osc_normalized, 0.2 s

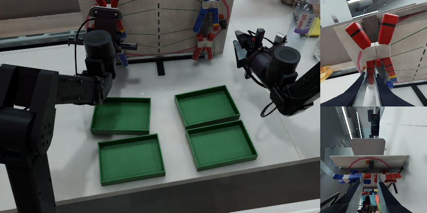R 494 -201 140, 96 27 -1, -1 0 -100, 30. L 544 164 184, 100 -3 -8, -4 -97 -22, 16. Camera -148 109 715, 60 -8 -79, -14 -99 0

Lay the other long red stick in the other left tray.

[0.000, 0.000, 0.000, 0.000, 0.000, 0.000, 0.33, -0.002, -0.001, 0.069, 0.002, 0.005, 0.000, 1.00]
